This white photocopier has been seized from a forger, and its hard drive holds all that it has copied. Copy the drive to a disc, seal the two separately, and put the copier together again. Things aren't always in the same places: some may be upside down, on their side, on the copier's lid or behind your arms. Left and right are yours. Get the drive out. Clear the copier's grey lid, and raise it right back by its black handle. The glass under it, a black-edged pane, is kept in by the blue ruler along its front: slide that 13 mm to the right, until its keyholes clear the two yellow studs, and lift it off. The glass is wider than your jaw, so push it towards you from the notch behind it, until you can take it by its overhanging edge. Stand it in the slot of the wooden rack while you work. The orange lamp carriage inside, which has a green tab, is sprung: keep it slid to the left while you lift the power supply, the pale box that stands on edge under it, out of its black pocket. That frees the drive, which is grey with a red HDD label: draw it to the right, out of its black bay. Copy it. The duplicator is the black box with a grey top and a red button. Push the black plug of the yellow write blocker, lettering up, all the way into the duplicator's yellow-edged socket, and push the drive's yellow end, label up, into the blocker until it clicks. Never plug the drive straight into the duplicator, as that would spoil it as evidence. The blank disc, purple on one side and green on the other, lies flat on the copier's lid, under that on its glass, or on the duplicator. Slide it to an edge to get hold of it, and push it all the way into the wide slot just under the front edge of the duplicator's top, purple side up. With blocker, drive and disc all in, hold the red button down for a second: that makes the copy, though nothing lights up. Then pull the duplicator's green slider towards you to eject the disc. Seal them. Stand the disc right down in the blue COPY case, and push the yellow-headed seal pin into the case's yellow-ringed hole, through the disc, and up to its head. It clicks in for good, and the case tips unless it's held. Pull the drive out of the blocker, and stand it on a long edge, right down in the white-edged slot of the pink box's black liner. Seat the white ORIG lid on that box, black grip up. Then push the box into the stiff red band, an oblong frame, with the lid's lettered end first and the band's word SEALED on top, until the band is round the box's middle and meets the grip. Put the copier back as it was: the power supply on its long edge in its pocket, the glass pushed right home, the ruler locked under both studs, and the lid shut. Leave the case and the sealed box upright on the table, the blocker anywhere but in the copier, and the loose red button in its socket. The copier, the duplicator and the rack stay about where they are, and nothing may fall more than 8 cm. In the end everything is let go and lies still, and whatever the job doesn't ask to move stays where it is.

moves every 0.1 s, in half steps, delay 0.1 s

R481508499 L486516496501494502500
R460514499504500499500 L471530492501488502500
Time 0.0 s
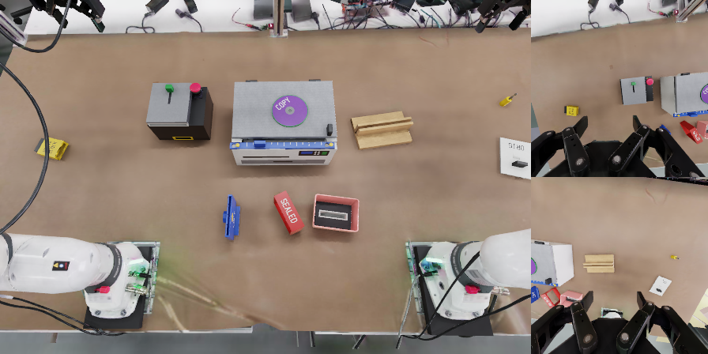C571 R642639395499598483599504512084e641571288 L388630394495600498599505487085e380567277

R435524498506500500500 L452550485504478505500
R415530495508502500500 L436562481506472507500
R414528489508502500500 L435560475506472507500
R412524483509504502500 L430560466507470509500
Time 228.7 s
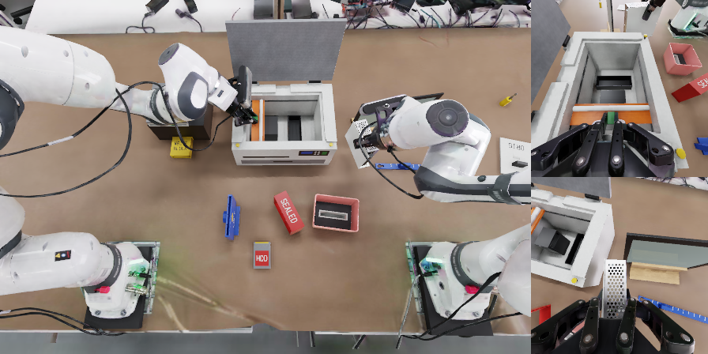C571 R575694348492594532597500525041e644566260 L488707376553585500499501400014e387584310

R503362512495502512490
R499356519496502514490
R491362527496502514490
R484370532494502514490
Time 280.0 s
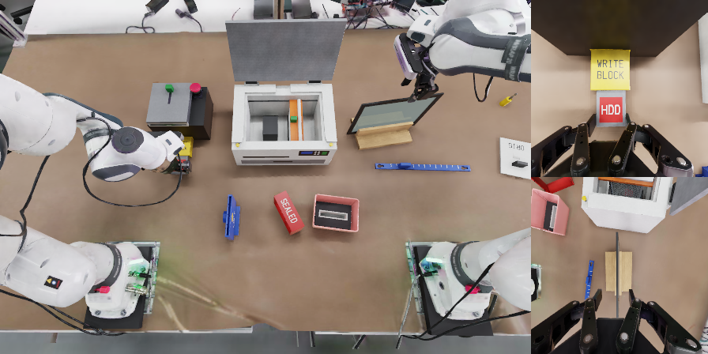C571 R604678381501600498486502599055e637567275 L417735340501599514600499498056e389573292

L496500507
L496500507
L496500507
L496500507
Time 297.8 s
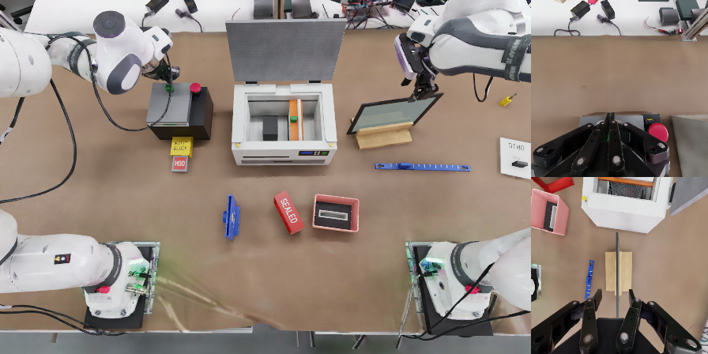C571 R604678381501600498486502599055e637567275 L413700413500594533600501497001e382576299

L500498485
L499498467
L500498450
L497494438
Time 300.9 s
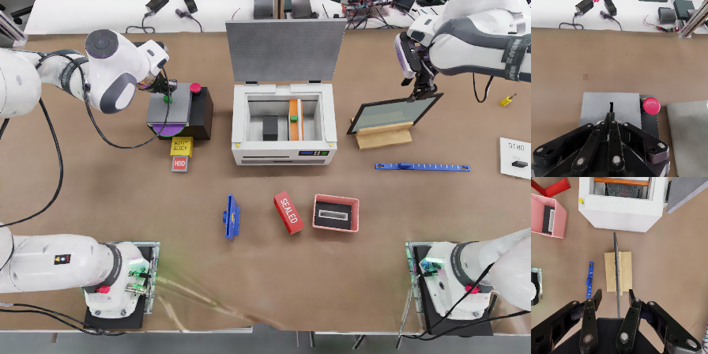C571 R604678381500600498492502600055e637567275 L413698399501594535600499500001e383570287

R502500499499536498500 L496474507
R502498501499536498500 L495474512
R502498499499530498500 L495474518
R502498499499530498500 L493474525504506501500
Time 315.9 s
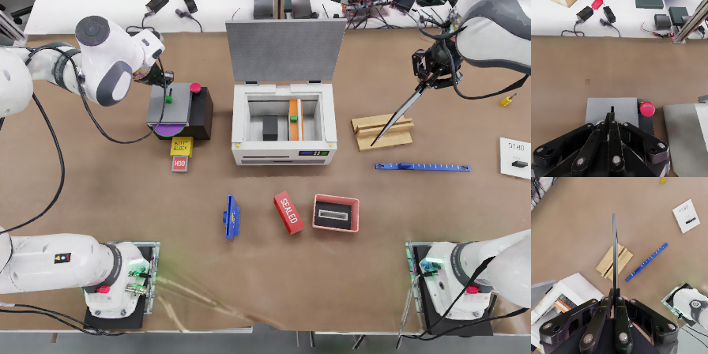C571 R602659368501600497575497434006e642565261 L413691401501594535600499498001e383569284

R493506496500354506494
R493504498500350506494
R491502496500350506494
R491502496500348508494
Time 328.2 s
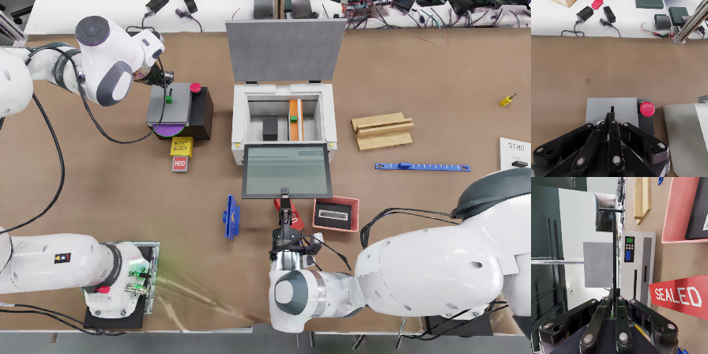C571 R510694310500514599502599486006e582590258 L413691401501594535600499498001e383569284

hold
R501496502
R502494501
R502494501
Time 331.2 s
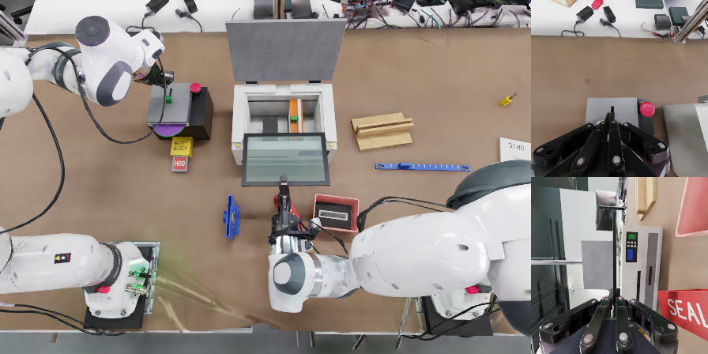C571 R509695321500512599501599488006e581591262 L413691401501594535600499498001e383569284

R501518568
R501518568
R502516564
R501516548
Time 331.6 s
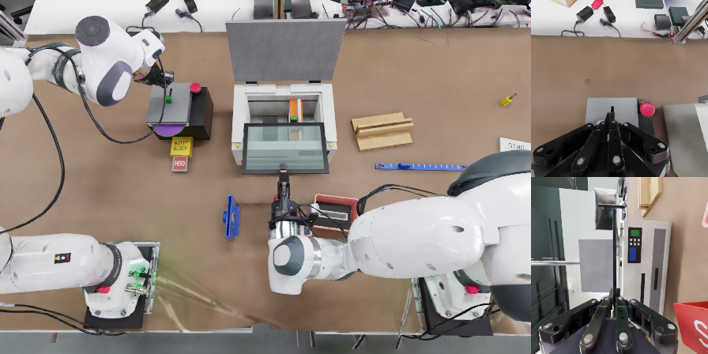C571 R509695331500512599501599488006e581591265 L413691401501594535600499498001e383569284

R499516542
R500514535
R499514534
R499514534
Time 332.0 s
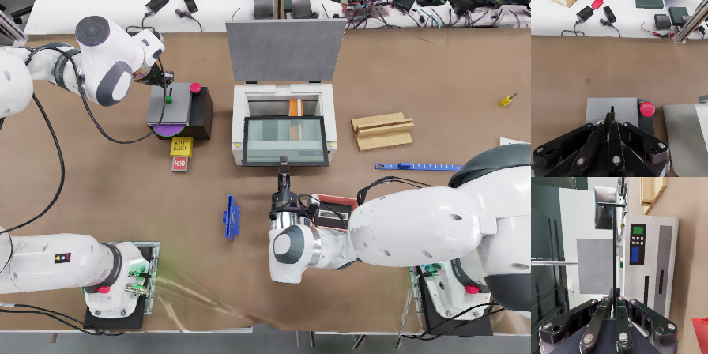C571 R510695336500512599501599488006e581591267 L413691401501594535600499498001e383569284

R497514528
R497514526
R497514526
R497514528
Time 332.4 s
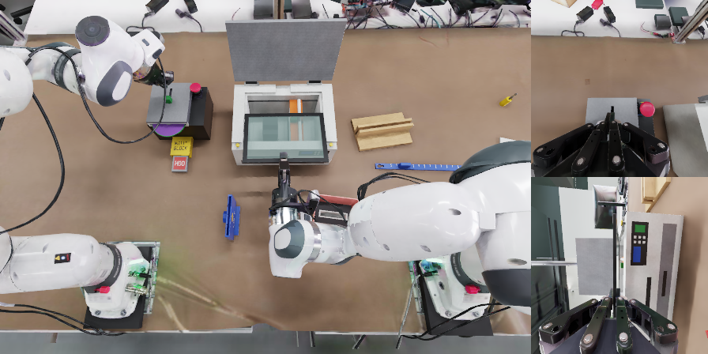C571 R510695339500512599501599488006e582592268 L413691401501594535600499498001e383569284

R496514530
R497514526
R497514520
R496514516
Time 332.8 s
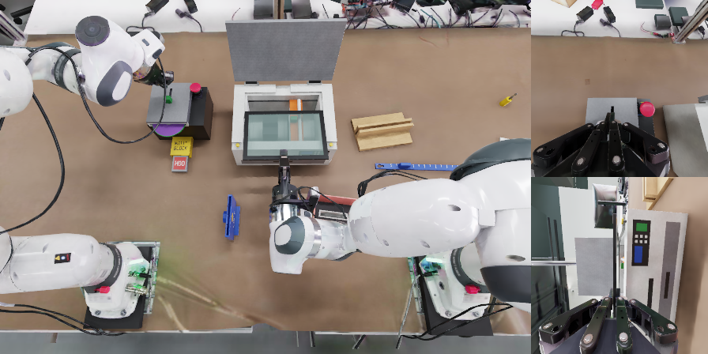C571 R510696341500512599501599488006e582592269 L413691402501594535600499498001e383569284

R495514512
R495514512
R497514511
R496514509
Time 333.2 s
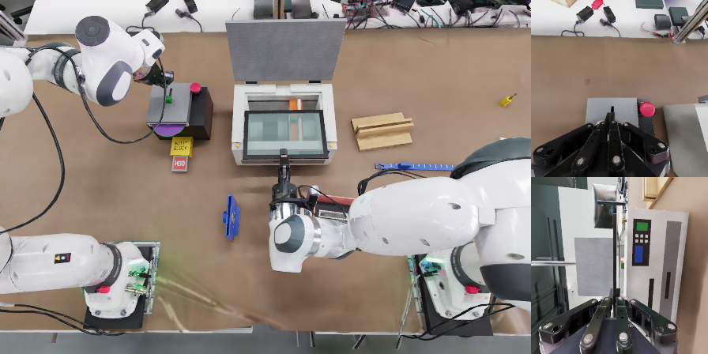C571 R510696342500512599501599488006e582592269 L413691402501594535600499498001e383569284

R497514505
R498512501
R499512496
R499510496
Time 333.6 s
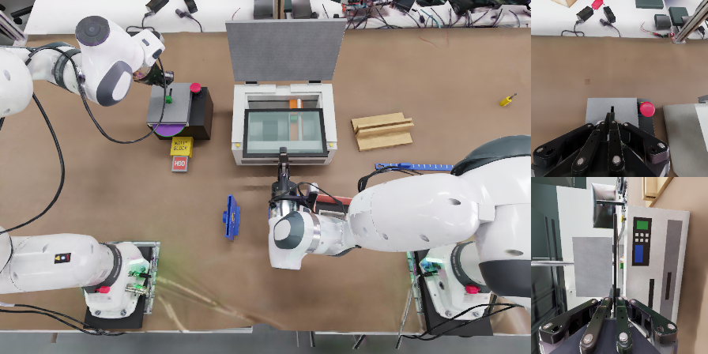C571 R509696344500514599501599486006e582592270 L413691402501594535600499498001e383569284

R499510496
R499510496
R499510496
R499510496
R499510496
R499510496
R499508496
R499508496
R499508496
R499506496
R499504498
hold
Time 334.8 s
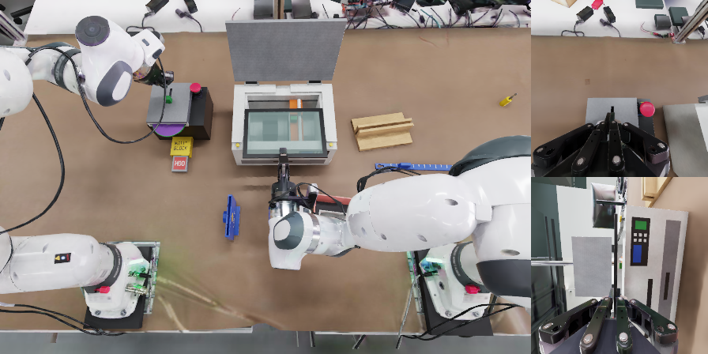C571 R509697343500514599502599486006e581592270 L413691402501594535600499498001e383569284

hold
R499498498498500501517
R502494499498500501517
R502494499498500501540
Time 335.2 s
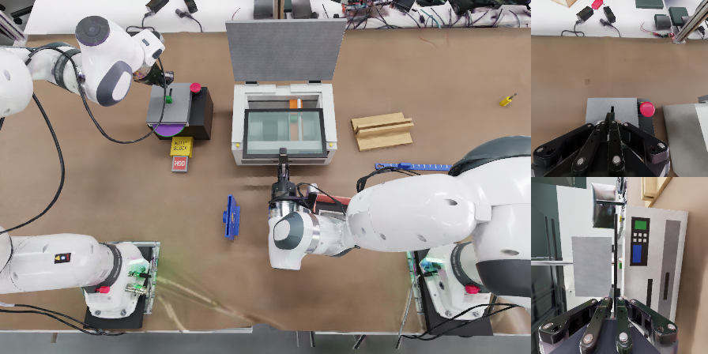C571 R509698343500515599502599485011e581592270 L413691402501594535600499498001e383569284

R505484505502502501540
R509474508505504503540
R509472508505504503540
R509472510505504503528
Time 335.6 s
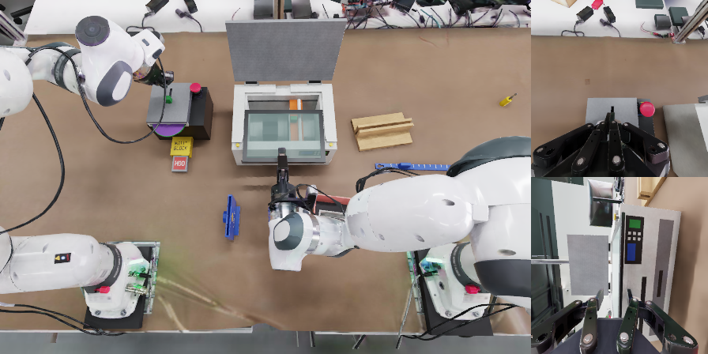C571 R508700342499517599502599483054e581593270 L413691402501594535600499498001e383569284

R509472510505504503515
R511474509504504501500
R510478507
R509484504
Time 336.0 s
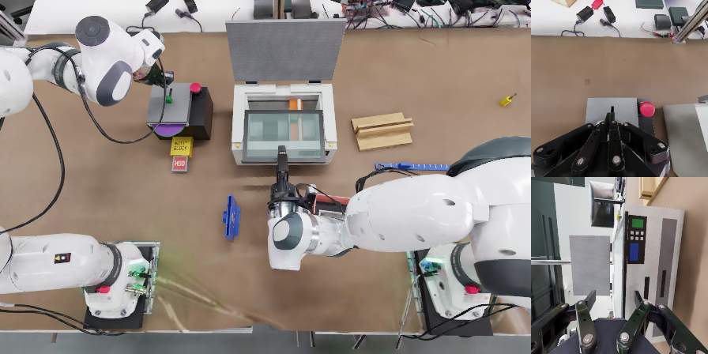C571 R508698343500515599502599485075e581592270 L413691402501594535600499498001e383569284

R509488502
R506492500
R508496498
R508500498
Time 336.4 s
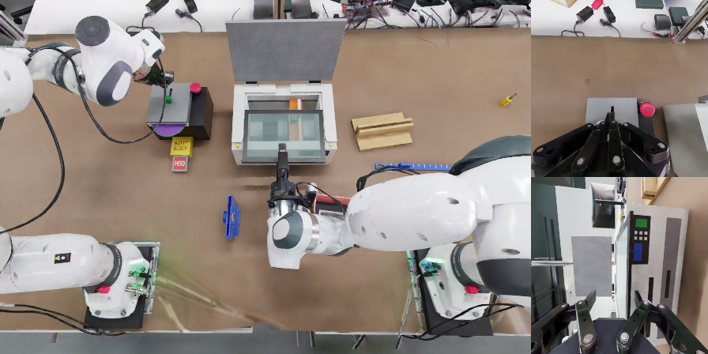C571 R509696344500514599501599486075e582592270 L413691402501594535600499498001e383569284

R507502496
R507502496
R503502497
hold
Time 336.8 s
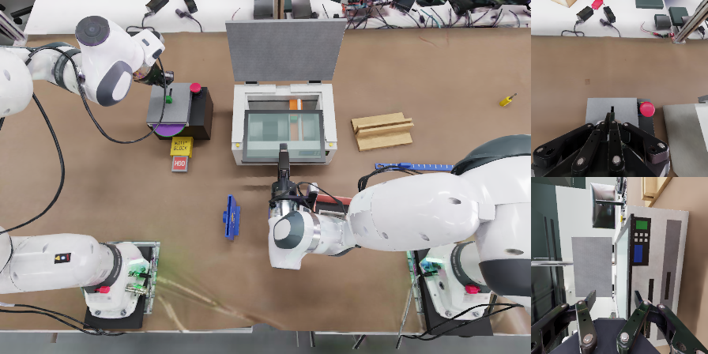C571 R510696344500514599501599486075e582591270 L413691402501594535600499498001e383569284

hold
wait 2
R498498480
R497496461
R498492442
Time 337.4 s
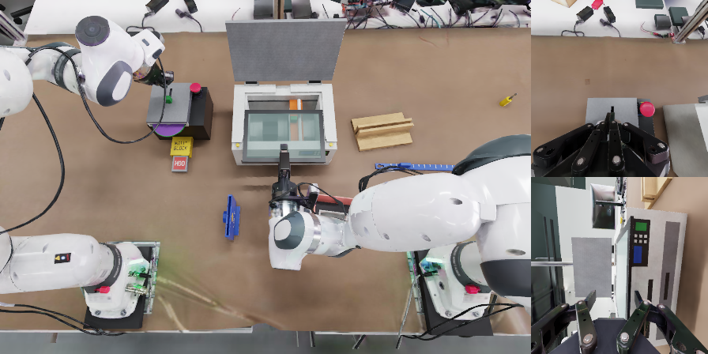C571 R510697343501515599501599485075e582591270 L413691402501594535600499498001e383569284

R499486430
R513482436497502505500
R526482445490504509500
R549484469477510515500 L518492489504496505500
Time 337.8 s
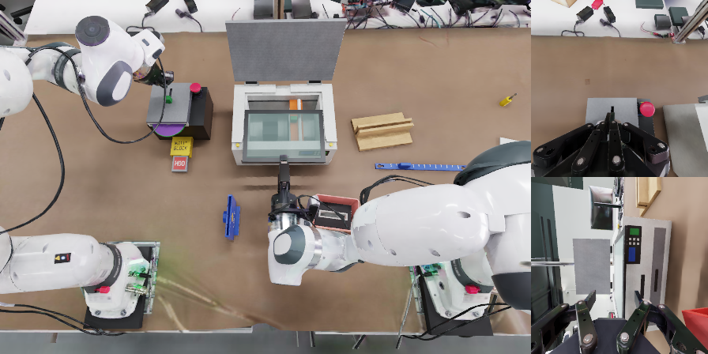C571 R510696333501518598501598482075e584589267 L413691402501594535600499498001e383569284

R569486487469514521500 L538486479507494509500
R579494500465518524500 L560478464509492510500
R586498509466520526500 L578472451512492511500
R576504510472518525500 L567468450512494511500
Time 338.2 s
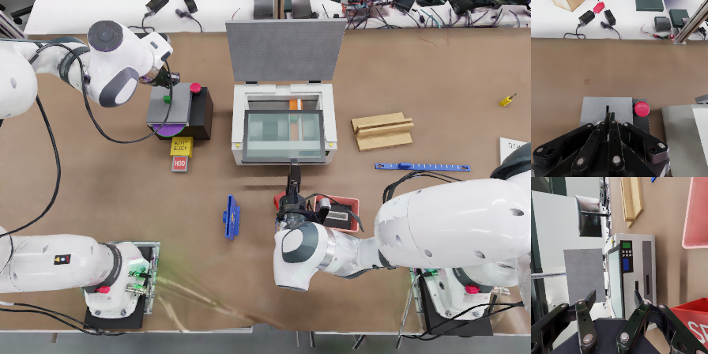C571 R518695329506533594492594468075e592582267 L419691400497592538600502501001e384569284

R571510507476520524500 L563466445512494513500
R570516505477522521500 L560468439514494513500
R570520505477524521500 L561470435515494515500
R571520507479524521500 L565476429514494513500
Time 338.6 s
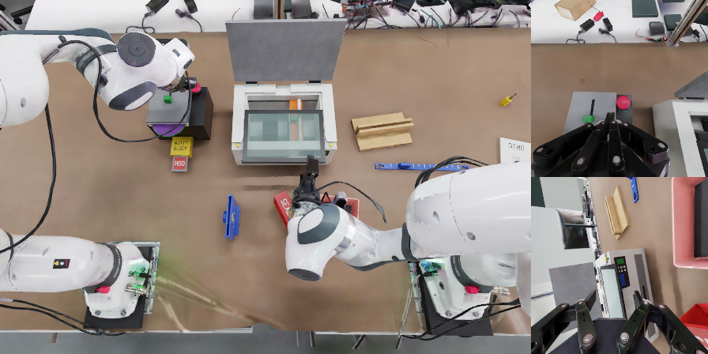C571 R529697330512547587480588456075e601576268 L431688394492590543600508504001e387568280

R572520511479526523500 L565480428516494512500
R574518512479526523500 L564482426515496510500
R553512512486520516500 L540484443513496509500
R555510511488522516500 L537486442512498507500
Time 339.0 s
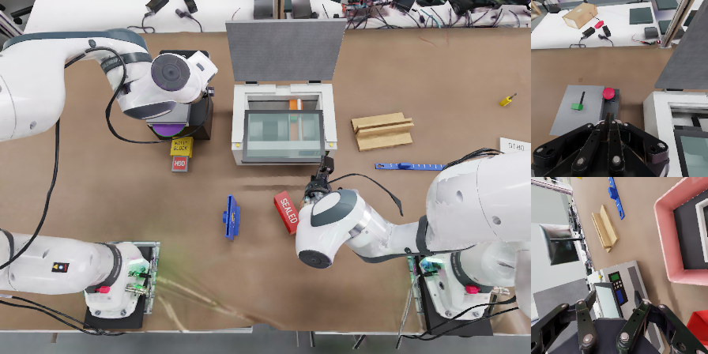C571 R539700331518558580468580449075e608573269 L444686386486586549599512507001e389568277

R557514511487524518500 L537488442512498507500
R566518512485528519500 L548488434515498508500
R551514512490522515500 L534490445512498507500
R554510516490524515500 L539490441514500506500
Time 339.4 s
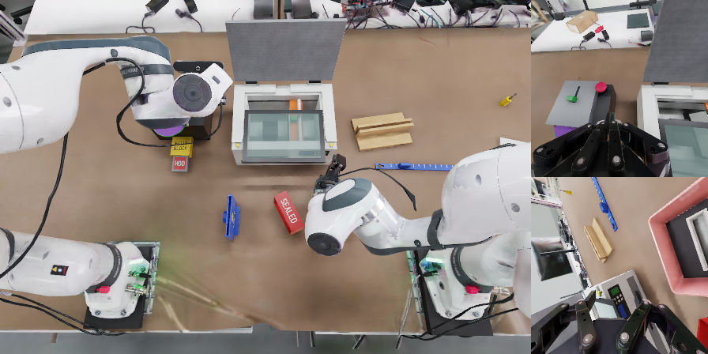C571 R547703332522565572458573446075e612571269 L452686379484583553599514508001e391567275

R558512513488526518500 L542488442514500506500
R566516514487530518500 L550490436516500506500
R552510514492522515500 L537490448514500504500
R554508514492524515486 L543492446514502504500
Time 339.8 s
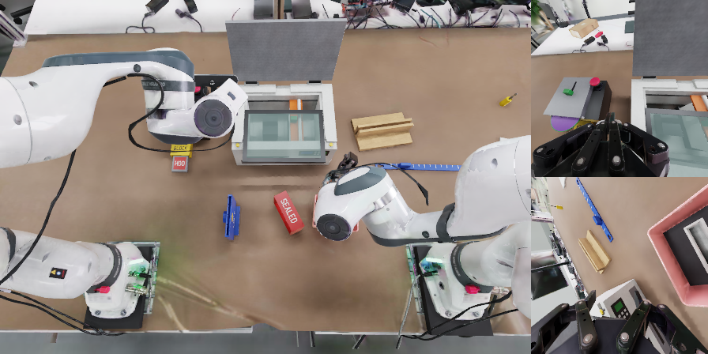C571 R556705333526572565448567447075e617570270 L460686371482580558598515509001e393567273

R556508513490526517486 L545496446516502504500
R564510513489530520486 L555498439518502503500
R550506515492524517500 L544500450513502502500
R554504516492526517500 L549506446511504503500
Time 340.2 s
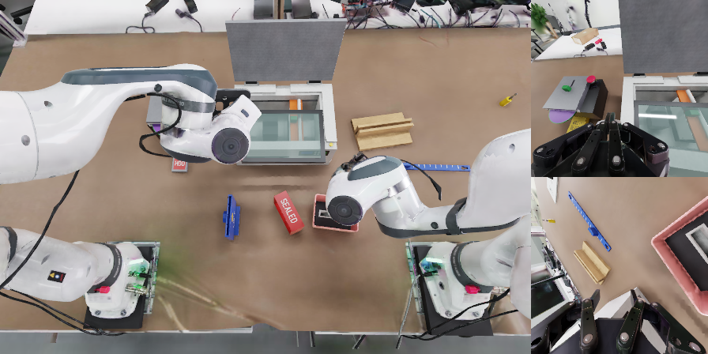C571 R564708335528577557438560449061e621569270 L468685364482575564598515510001e395568272

R556504513490528517500 L552508448513504502500
R564506513489532520500 L561512443515504502500
R571506517487532520500 L571516434516504499500
R574504518487534520500 L573518429516504499500
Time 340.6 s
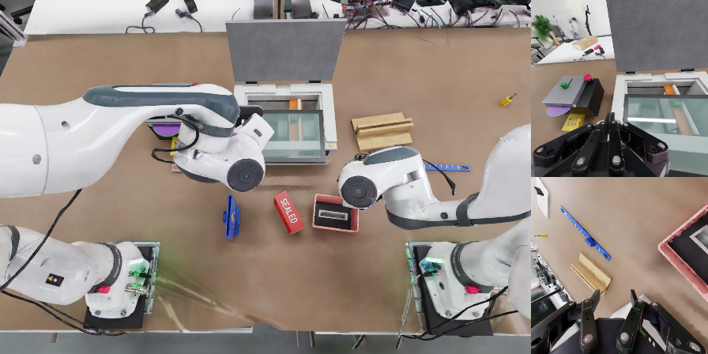C571 R572709336528583549428552454061e626568270 L476685356483570569598515509001e398568272

R571502517487532520500 L571518434516504499500
R573502517487530520500 L569520435516506499500
R575500516485530521500 L569522437518506497500
R569500516487528518500 L561522443516506498500
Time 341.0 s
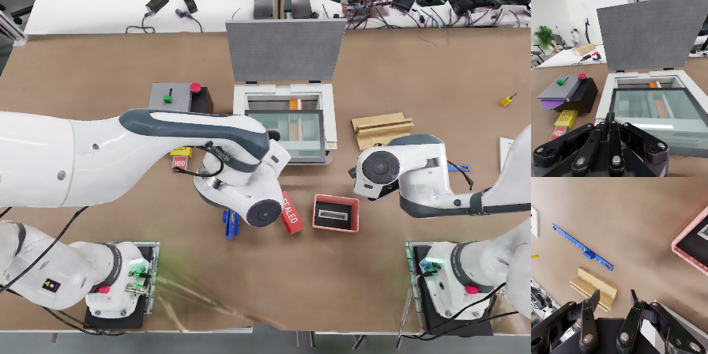C571 R582711338527589538416541463061e632567269 L486686345485563576599513508001e403570275

R573500515485528521500 L563528443518506497500
R577502515486530523500 L565530442520506496500
R570502513487526520500 L556530449518506497500
R579506513485528521500 L558538448522506496500
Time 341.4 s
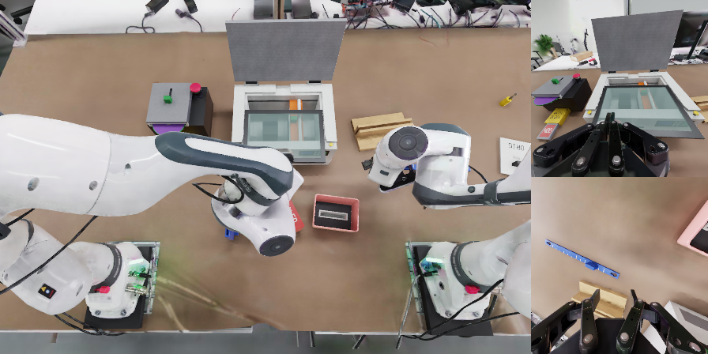C571 R592713340522594526408529473061e638566268 L495688337490555583599509507001e410574279

R584510511482530524500 L559542452523508493500
R570508511485524519500 L548538464519506495500
R574512512485524519500 L540544472520506496500
R571516509487522518500 L533542484520506496500
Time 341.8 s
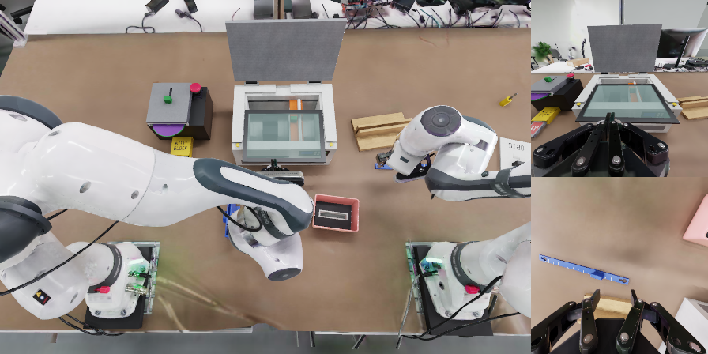C571 R603715341514598515403516484061e643566268 L504692331495546589600504504001e419580283

R567516508486522516500 L528538490520506496500
R562516507487518514500 L523536492516504498500
R552516508489516512500 L516530491514504498500
R544514508492512509500 L513524494512504499500
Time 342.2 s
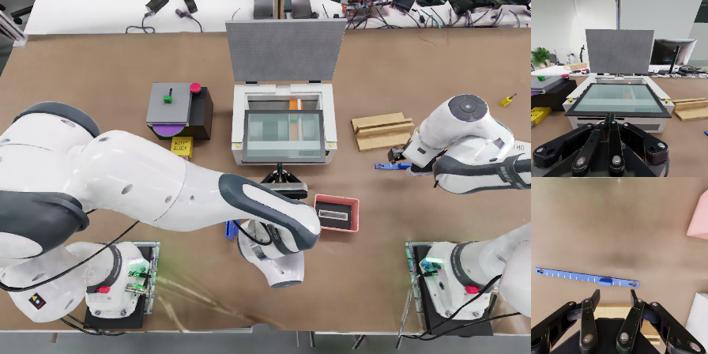C571 R612717341506600507400506494061e646566269 L508697330498538593600500502001e426585285

R538514508493510506500 L509518495510504499500
R529512506495508504500 L505514495509504502500
R525512507495506504500 L503508495505502503500
R524512510494506502500 L500506494
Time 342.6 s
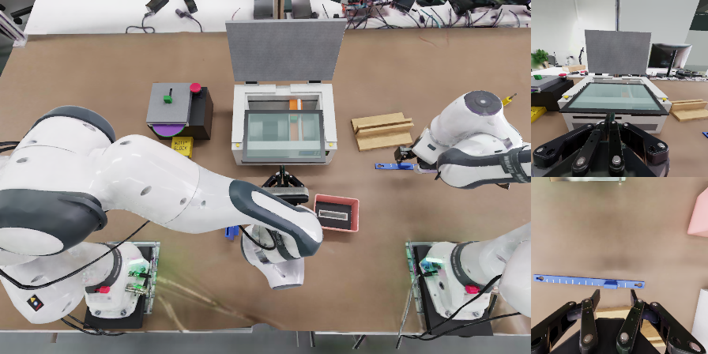C571 R616719341502600503400502498061e647566269 L510700330500534594600498501001e429589286

R524514510496506501500 L498504494
R526516511496506501500 L496502495
R524516510496504501500 L496504495
R520514511 L496504493
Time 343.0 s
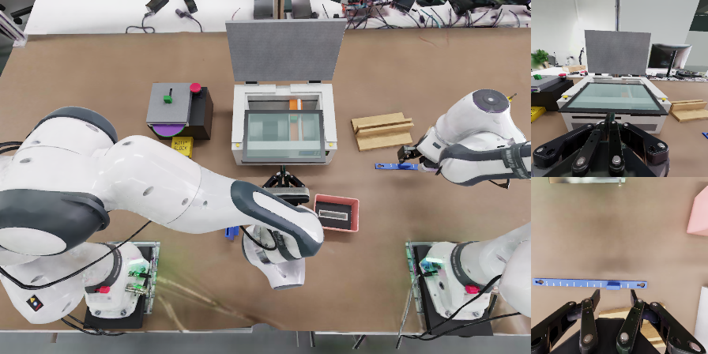C571 R619719341499600501400499501061e648566270 L510700330500534594600498501001e430589286

R513514511 L496504495
R510512512 L495502497
R510512512 L496500499
R510512512 L496498501
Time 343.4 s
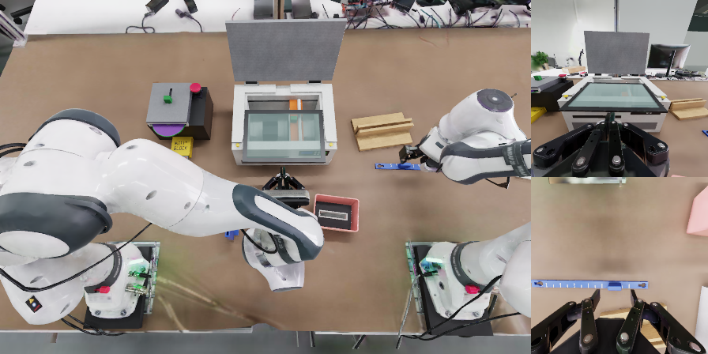C571 R619719341497600501400497501061e648567270 L510701329500533594600499500001e430589285

R512510511 L496498501
R510508512
R506504513
R503502512
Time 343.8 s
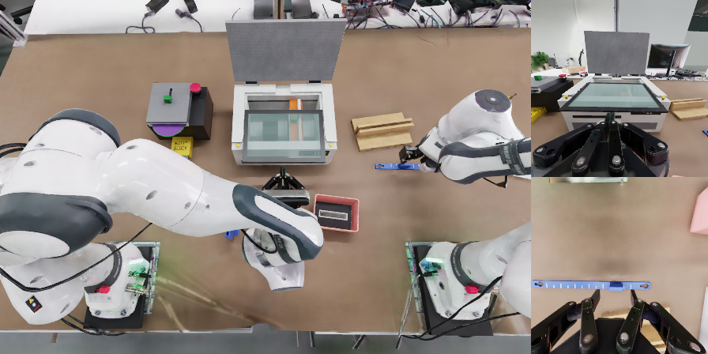C571 R620721341499600500400499502061e647567271 L510701329500533594600499500001e431589285

R502500506
hold
hold
R499496496
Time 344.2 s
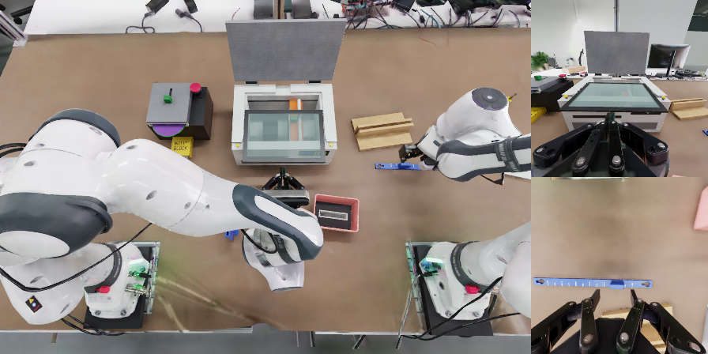C571 R621721343500600500400500502061e645567273 L510701329500533594600499500001e430589285

R499496496
R499496496
R499496496
R499496496
R499496496
R499496496
R499496496
R499496496
R499496496
R499496496
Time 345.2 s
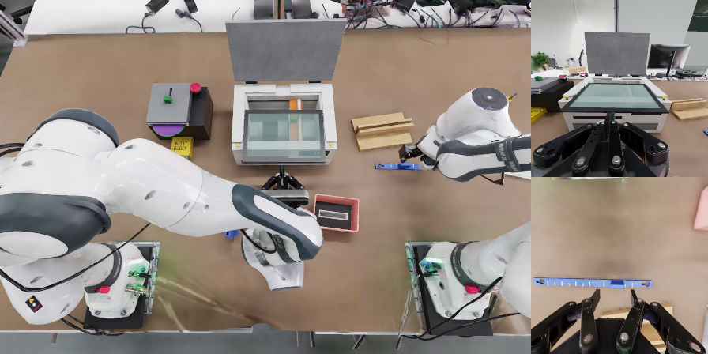C571 R621721343500600500400500502061e645567273 L510700329500533595600500500001e430589285

R499496496
R499496496
R499498496
hold
hold
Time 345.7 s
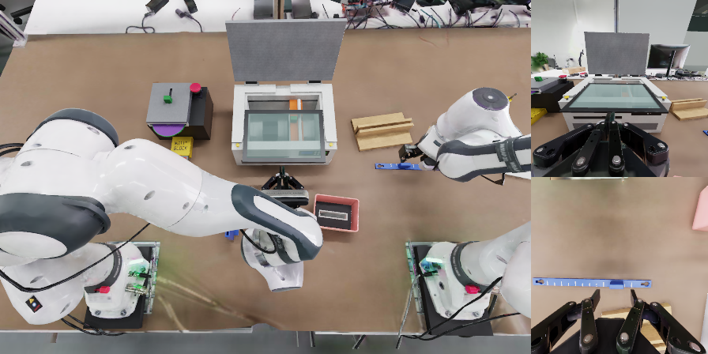C571 R621721343499600500400499502061e646567273 L510700329500533595600500500001e430589285

hold
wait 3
L502504516
L505504532
L509506545
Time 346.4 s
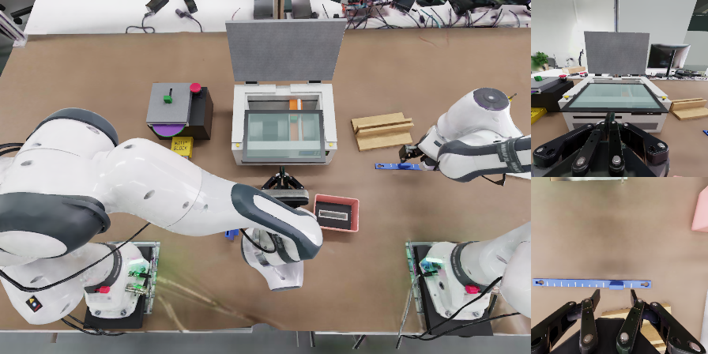C571 R621721342499600500400499502061e646567272 L509700329500533594600500500001e430589285

L514506556502502501500
L519504559
L522504554
L522504542
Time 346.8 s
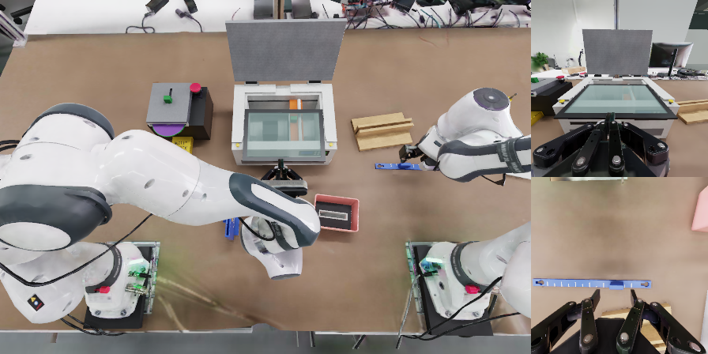C571 R621721342499600500400499502061e646567272 L509701336499533594600501500001e429589287

L521506538502504499500
L520506534
L520506534
L519506532
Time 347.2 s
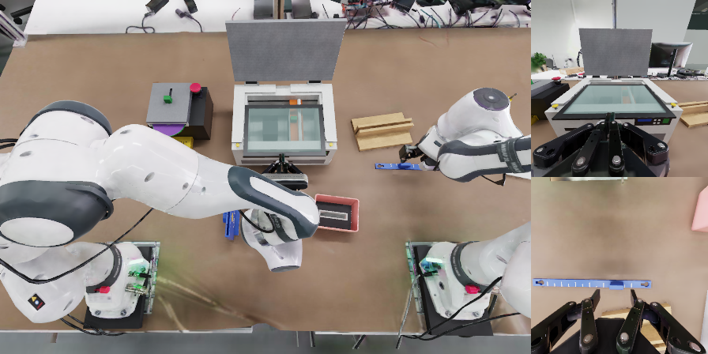C571 R621721342499600500400499502061e646567272 L510701340500533594600501499001e428589288

L519504530
L517502531
L517502531
L516502527
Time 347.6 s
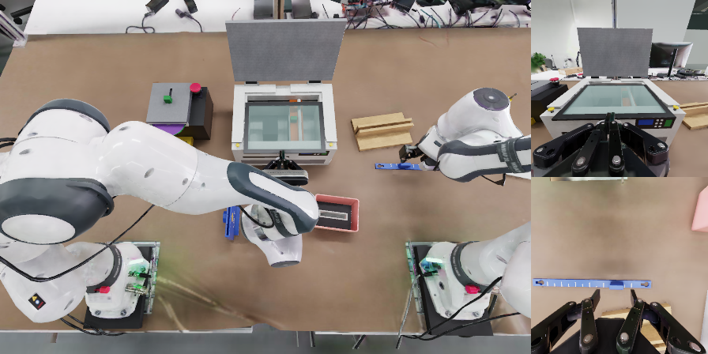C571 R621721342499600500400499502061e646567272 L510701343501533594600501499001e428589289

L517502522
L515504516
L516504514
L516504514
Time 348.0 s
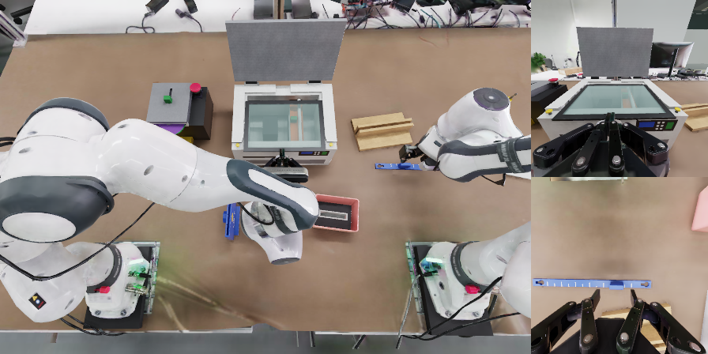C571 R621721342499600500400499502061e646567272 L510701344500533594600501499001e428589290

L516504514
L514504513
L512506507
L509508502
